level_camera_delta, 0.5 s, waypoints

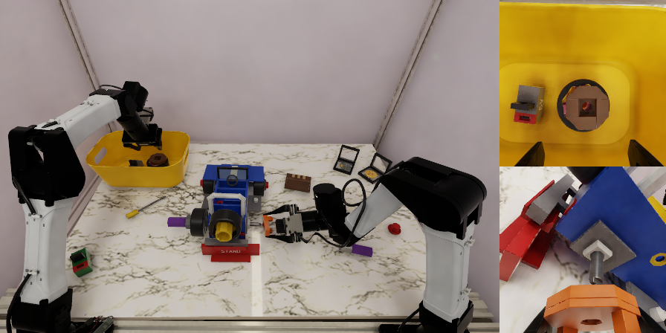R 61 599 438, -95 29 9, -10 -60 79, 58. L -342 503 695, -1 90 44, 100 -1 3, 69. Camera 647, 1 65 76, 100 -1 0

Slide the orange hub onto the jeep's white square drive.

R487489502505501502459 L500500500501500499501
